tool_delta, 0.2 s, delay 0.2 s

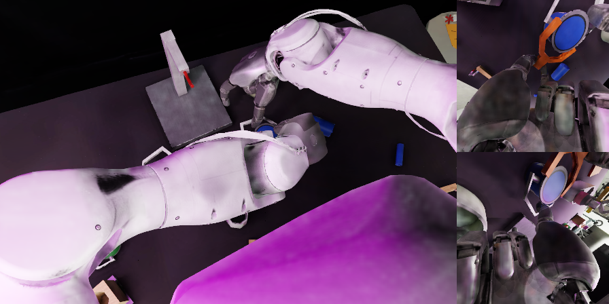R 38 744 356, -2 93 -36, 66 -26 -71, 76, tips -52 -57 196, -50 -149 200, -24 -81 96, -2 -80 89, 17 -88 80. L 129 731 247, -14 97 21, 71 -5 71, 18, tips -40 82 185, -40 115 191, -24 86 93, -4 87 86, 15 92 76. Camera 795, 0 94 33, 100 0 0

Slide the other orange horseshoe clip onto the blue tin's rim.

R500501501500500500502i500500500 L516500503501500500483
